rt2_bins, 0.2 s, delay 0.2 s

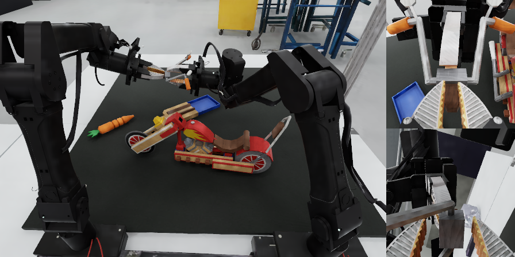R 408 91 262, 3 99 10, 26 9 -96, 39. L 403 137 272, 12 -94 -33, -97 -4 -25, 11. Camera -195 -3 566, 75 4 -66, 4 -100 -1

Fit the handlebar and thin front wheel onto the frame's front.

0 127 128 127 128 130 128 255 129 128 128 128 128 128 255
